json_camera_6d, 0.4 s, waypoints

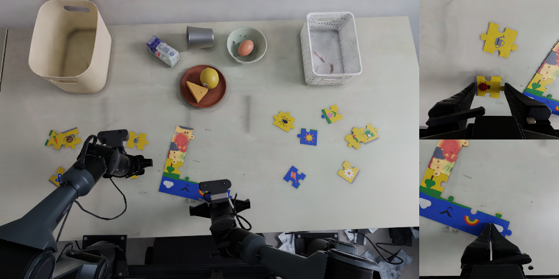R 24 170 801, -6 -18 98, 99 -11 4, 0. L -237 85 799, 0 21 98, 100 -9 2, 63. Camera 834, 0 -21 -98
{"right": {"position": [0.024, 0.170, 0.801], "rotation": [-0.099, -0.977, -0.190, 0.993, -0.109, 0.044], "gripper": 0.000}, "left": {"position": [-0.237, 0.085, 0.799], "rotation": [-0.097, -0.974, 0.205, 0.995, -0.094, 0.025], "gripper": 0.063}}

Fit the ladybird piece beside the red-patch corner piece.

{"right": {"position": [0.026, 0.172, 0.805], "rotation": [-0.100, -0.979, -0.179, 0.994, -0.106, 0.024], "gripper": 0.000}, "left": {"position": [-0.195, 0.062, 0.796], "rotation": [0.330, -0.924, 0.192, 0.944, 0.323, -0.067], "gripper": 0.061}}
